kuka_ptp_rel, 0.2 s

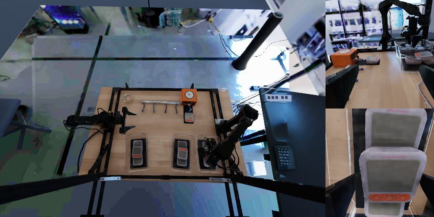R joints 53 88 59 -62 -1 140, -202 -310 73, 0 -1 -100, 5 -100 1, 80. L joints -1 1 1 -1 -2 3, -1 218 185, 1 -100 0, -100 -1 -6, 80. Camera -275 24 1013, 41 0 -91, 1 -100 1

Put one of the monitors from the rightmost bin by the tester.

R: PTP_REL {A1 -0.03, A2 0.05, A3 -0.23, A4 0.24, A5 0.01, A6 -0.06}
R: GRIP(56.5)
